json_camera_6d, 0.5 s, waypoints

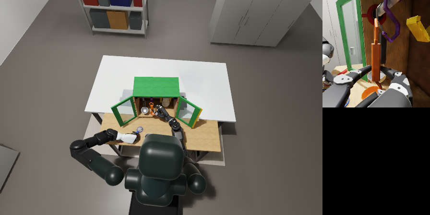R -71 7 1263, -97 -23 2, 21 -83 52, 14, tips 21 75 203, 16 111 201, 3 69 135, -20 76 137, -43 84 138. L -217 232 1320, 33 -6 94, 83 50 -26, 16, tips 7 92 184, 9 131 179, 20 97 133, 42 104 129, 65 111 125. Camera 1277, 2 -49 -87
{"right": {"position": [-0.071, 0.007, 1.263], "rotation": [0.101, -0.514, -0.852, 0.209, -0.826, 0.524], "gripper": 0.014, "thumb": [0.021, 0.075, 0.203], "index": [0.016, 0.111, 0.201], "middle": [0.003, 0.069, 0.135], "ring": [-0.020, 0.076, 0.137], "little": [-0.043, 0.084, 0.138]}, "left": {"position": [-0.217, 0.232, 1.320], "rotation": [0.457, -0.863, -0.215, 0.827, 0.502, -0.255], "gripper": 0.016, "thumb": [0.007, 0.092, 0.184], "index": [0.009, 0.131, 0.179], "middle": [0.020, 0.097, 0.133], "ring": [0.042, 0.104, 0.129], "little": [0.065, 0.111, 0.125]}}

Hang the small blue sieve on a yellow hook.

{"right": {"position": [-0.072, 0.007, 1.263], "rotation": [0.094, -0.513, -0.853, 0.205, -0.829, 0.520], "gripper": 0.000, "thumb": [0.021, 0.075, 0.203], "index": [0.016, 0.111, 0.201], "middle": [0.003, 0.069, 0.135], "ring": [-0.020, 0.076, 0.137], "little": [-0.043, 0.084, 0.138]}, "left": {"position": [-0.217, 0.220, 1.303], "rotation": [0.451, -0.863, -0.228, 0.829, 0.499, -0.251], "gripper": 0.000, "thumb": [0.007, 0.092, 0.184], "index": [0.009, 0.131, 0.179], "middle": [0.020, 0.097, 0.133], "ring": [0.042, 0.104, 0.129], "little": [0.065, 0.111, 0.125]}}
